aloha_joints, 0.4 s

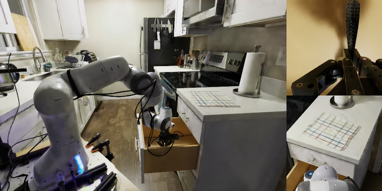R joints -20 73 10 -88 -26 160 -38, 600 -100 -395, -2 -1 -100, -72 70 0, 9. Camera -139 -565 362, 69 63 -35, 67 -74 -2
[-0.345, 1.276, 0.167, -1.541, -0.451, 2.785, -0.659, 0.11]

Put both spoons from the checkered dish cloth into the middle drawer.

[-0.335, 1.376, 0.166, -1.427, -0.445, 2.798, -0.650, 0.00]
